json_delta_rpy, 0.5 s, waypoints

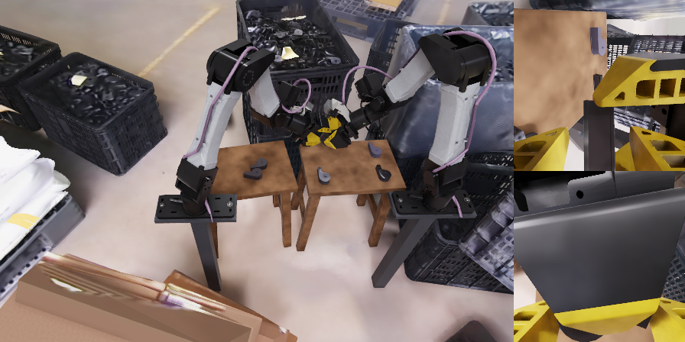R 271 -76 533, 5 76 -64, 99 -11 -6, 63. L 275 -62 530, 1 -87 -50, 0 -50 87, 45. Camera -521 161 1332, 63 -1 -78, -2 -100 0

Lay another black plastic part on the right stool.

{"right": {"position": {"x": -0.4, "y": -22.6, "z": 8.5}, "rotation": {"roll": -2.9, "pitch": -0.6, "yaw": 2.5}, "grip": 0.59}, "left": {"position": {"x": -3.6, "y": 25.5, "z": 11.4}, "rotation": {"roll": 1.5, "pitch": -0.7, "yaw": -1.2}}}
